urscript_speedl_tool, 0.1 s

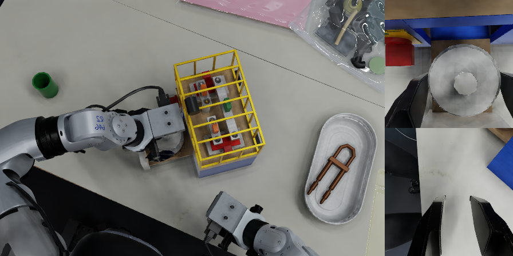R 43 878 65, -57 74 34, 52 0 86, 24. L -52 884 216, 50 85 14, 26 1 -97, 66. Camera 940, 0 97 26, 100 0 0

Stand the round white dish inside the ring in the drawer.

speedl(in_tool([0.000, 0.000, 0.000, 0.00, 0.00, 0.00]), a=5) # right
rq_move(175) # right
speedl(in_tool([-0.012, 0.001, 0.022, 0.00, -0.01, 0.03]), a=5) # left
rq_move(177) # left
